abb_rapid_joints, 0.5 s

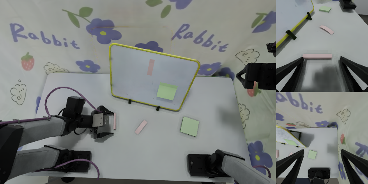R joints -13 73 90 -79 -7 -10, 270 -352 315, 48 1 -88, -2 -100 -2, 90. L joints -12 87 12 6 53 62, 159 138 26, 4 -83 -56, -100 -7 3, 90. Camera 60 0 708, 36 2 -93, 3 -100 -1
T_ROB_R: MoveAbsJ [-13.4,73.2,90.3,-79.3,-7.1,-10.3], vmax, fine, tool0;
T_ROB_R: g_MoveTo 89.6;
T_ROB_L: MoveAbsJ [-12.2,86.9,12.2,5.8,53.0,62.1], vmax, fine, tool0;
T_ROB_L: g_MoveTo 89.6;

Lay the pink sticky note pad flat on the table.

T_ROB_L: MoveAbsJ [-14.7,90.9,12.2,13.6,50.1,58.1], vmax, fine, tool0;
